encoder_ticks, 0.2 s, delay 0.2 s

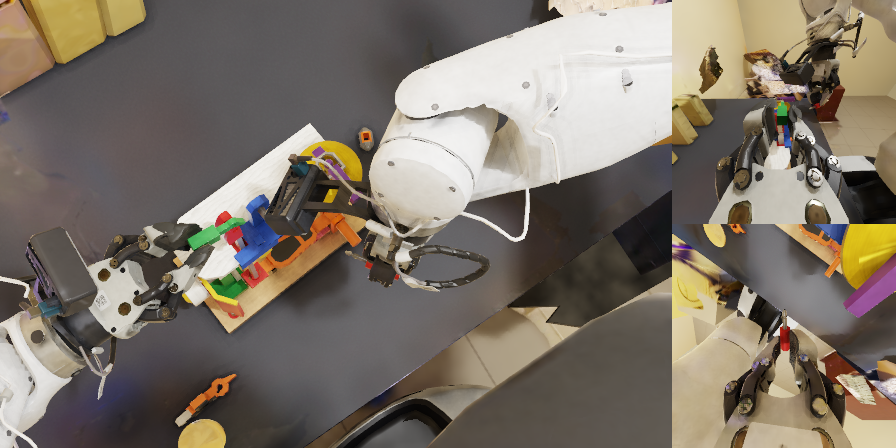R joints 43 -54 -33 -115 45 27 60, 313 -88 247, -8 20 -98, 54 -81 -21, 12. L joints -15 -48 46 -84 32 -37 66, 424 61 316, -1 -99 13, -100 1 1, 13. Camera 208 46 1001, 22 -15 -96, -56 -83 0
2533,1434,1676,740,2563,2361,2729,12,1882,1496,2570,1098,2408,1626,2796,13

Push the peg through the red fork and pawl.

2491,1354,1759,823,2723,2549,2644,0,1882,1496,2570,1098,2408,1626,2796,0
